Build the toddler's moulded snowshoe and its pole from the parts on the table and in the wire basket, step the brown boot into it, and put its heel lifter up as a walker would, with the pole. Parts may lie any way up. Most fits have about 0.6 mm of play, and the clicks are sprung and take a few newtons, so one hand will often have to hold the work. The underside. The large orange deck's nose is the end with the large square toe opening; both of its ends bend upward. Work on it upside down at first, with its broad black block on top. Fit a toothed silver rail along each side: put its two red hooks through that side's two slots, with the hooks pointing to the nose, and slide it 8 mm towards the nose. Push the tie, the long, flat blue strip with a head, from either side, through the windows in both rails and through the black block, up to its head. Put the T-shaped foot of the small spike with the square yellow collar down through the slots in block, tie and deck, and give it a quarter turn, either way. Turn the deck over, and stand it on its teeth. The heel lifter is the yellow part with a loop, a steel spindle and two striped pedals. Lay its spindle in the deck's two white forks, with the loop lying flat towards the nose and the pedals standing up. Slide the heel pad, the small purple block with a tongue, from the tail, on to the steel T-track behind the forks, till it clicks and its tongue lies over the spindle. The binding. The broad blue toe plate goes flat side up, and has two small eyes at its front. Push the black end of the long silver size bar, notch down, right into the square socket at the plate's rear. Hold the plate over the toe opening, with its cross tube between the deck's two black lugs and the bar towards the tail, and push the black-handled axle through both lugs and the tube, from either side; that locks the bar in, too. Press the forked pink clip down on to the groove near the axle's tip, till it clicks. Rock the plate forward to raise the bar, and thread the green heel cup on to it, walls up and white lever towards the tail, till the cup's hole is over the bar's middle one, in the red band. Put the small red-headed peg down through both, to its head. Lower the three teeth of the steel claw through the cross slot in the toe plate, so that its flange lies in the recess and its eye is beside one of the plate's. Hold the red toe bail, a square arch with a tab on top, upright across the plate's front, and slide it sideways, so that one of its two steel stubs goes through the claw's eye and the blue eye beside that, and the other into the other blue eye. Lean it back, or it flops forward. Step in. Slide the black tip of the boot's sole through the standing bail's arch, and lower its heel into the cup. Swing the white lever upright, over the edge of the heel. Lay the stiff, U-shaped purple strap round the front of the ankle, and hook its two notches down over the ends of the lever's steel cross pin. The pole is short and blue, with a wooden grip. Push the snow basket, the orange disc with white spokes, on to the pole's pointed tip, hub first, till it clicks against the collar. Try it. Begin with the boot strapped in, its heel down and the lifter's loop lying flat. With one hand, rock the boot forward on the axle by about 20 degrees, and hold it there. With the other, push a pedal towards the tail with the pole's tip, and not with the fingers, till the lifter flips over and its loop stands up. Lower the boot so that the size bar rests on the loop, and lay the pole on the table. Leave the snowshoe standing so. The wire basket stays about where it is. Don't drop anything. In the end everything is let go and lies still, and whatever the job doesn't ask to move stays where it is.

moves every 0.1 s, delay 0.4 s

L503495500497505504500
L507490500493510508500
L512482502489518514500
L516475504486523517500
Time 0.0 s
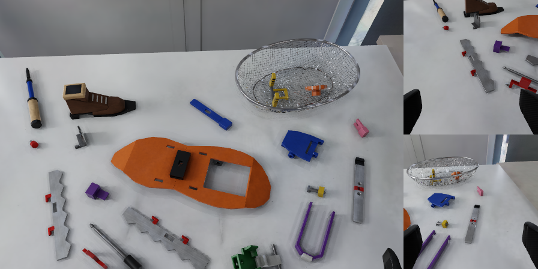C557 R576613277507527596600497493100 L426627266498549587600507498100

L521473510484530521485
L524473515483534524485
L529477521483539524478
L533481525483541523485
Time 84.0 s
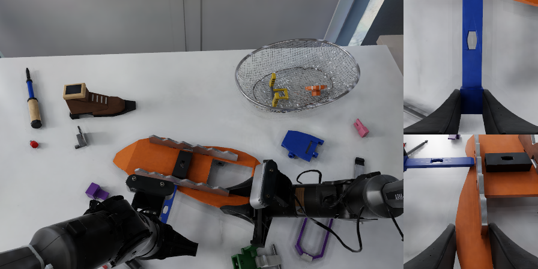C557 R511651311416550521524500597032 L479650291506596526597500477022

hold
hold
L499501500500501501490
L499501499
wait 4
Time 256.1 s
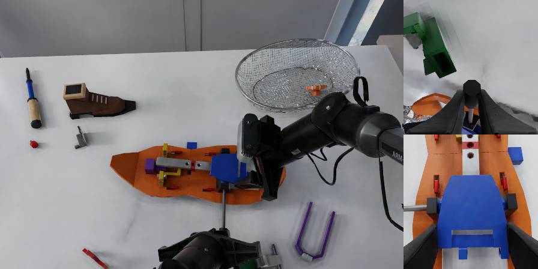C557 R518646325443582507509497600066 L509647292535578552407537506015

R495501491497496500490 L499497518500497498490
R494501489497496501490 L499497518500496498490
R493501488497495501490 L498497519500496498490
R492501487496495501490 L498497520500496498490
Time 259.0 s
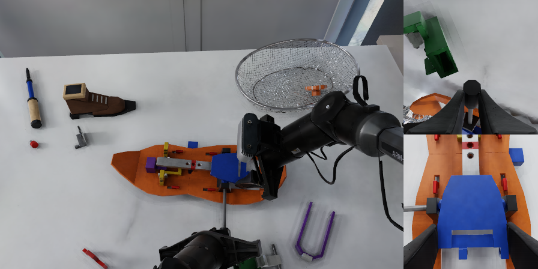C557 R518646325444582507508497600066 L509647292535578552408538505015

R500501498497498500490 L497496501
R502501500497498500490 L497496501
R503500502496498499490 L497496501
R504500502497498499490 L497497501
R504500501 L497498501
R504501501 L497499501
R504501501 L497500501
R504501502 L497500501
R505502502 L497500501
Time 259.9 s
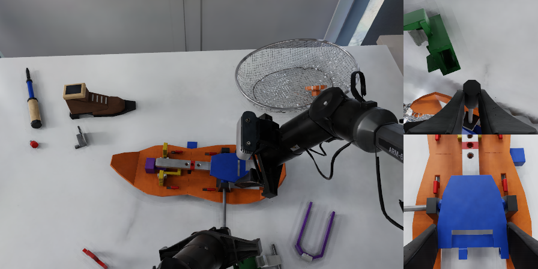C557 R518645325444583504506499600066 L510647292535577552408540503015

R504501502 L498500501
R504501502 L498501501
R504501501 L498501501
R503501501 L498501501
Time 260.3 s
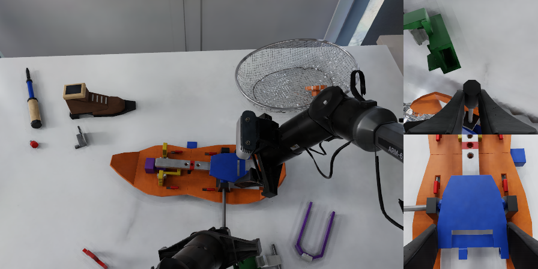C557 R518645325443582503506500600066 L509646292536577552408540503015

R503501501 L498501501
R503501501
R502500501
R502500501
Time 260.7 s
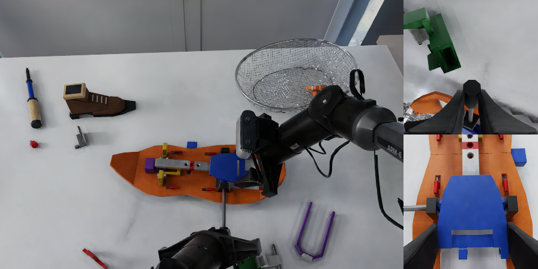C557 R518645325443582503506501600066 L509646292536577553408540503015

R502500501
hold
hold
L497501499499501501490
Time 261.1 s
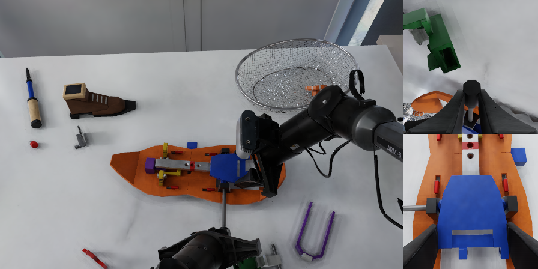C557 R518646325444583502506501600066 L509646292536577553408540504015

L496500497498502501490
L497500500
L498500503
L500501505
L501501507
L501501510
L501501510
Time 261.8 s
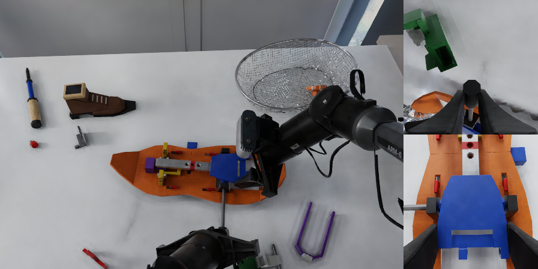C557 R518646325444583502507502600066 L508646292536578552408538506015

L501501512
R499500497 L501502513
R498500496 L500502513
R497501495 L500501514
